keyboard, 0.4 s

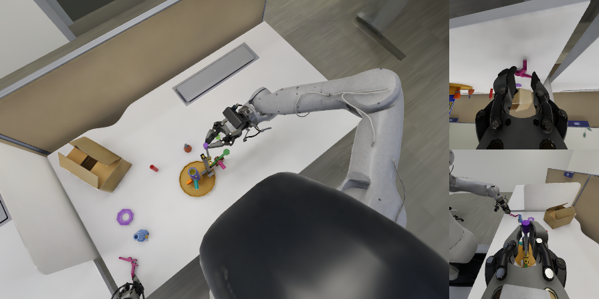R -52 667 227, -80 0 -60, -60 0 80, 15. L -358 960 -246, -22 91 36, -87 -2 -49, 27. Camera 1007, 0 95 30, 100 0 0

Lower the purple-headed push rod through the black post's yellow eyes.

R> f12 x15 L> x1
